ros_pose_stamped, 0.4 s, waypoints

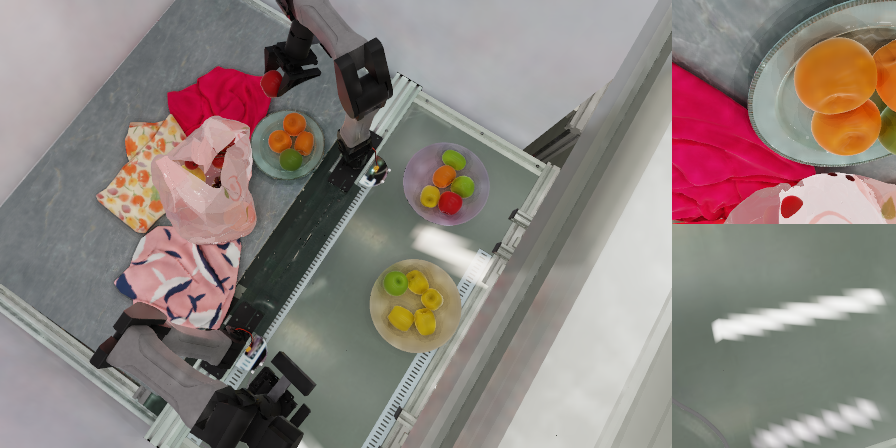R 193 -353 202, 25 -6 -97, 96 -11 26, 74. L -254 298 178, -11 -45 -89, 92 -39 8, 59. Camera 170 -58 1053, -10 16 -98, 84 55 0
right_pose: {position: {x: 0.1931, y: -0.3529, z: 0.2016}, orientation: {x: 0.739, y: 0.660, z: 0.077, w: 0.107}}
right_gripper: {position: 0.0740}
left_pose: {position: {x: -0.2541, y: 0.2980, z: 0.1783}, orientation: {x: 0.815, y: 0.529, z: -0.174, w: 0.161}}
left_gripper: {position: 0.0587}

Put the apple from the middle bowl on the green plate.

right_pose: {position: {x: 0.1934, y: -0.3529, z: 0.2018}, orientation: {x: 0.739, y: 0.660, z: 0.077, w: 0.107}}
left_pose: {position: {x: -0.2687, y: 0.2644, z: 0.1785}, orientation: {x: 0.773, y: 0.568, z: -0.194, w: 0.206}}
left_gripper: {position: 0.0512}
